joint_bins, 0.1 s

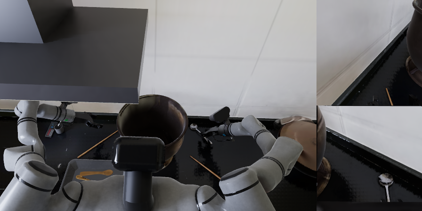R joints 37 77 -126 -45 -62 -41 114, 508 -292 43, 51 39 -77, 61 -80 1, 27. L joints -40 -92 54 43 117 87 -107, 489 256 128, 43 -58 -70, -80 -59 0, 66. Camera -202 -34 930, 71 -1 -70, 2 -100 3

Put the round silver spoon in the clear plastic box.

128 128 128 128 128 128 128 109 128 128 128 128 128 128 128 255
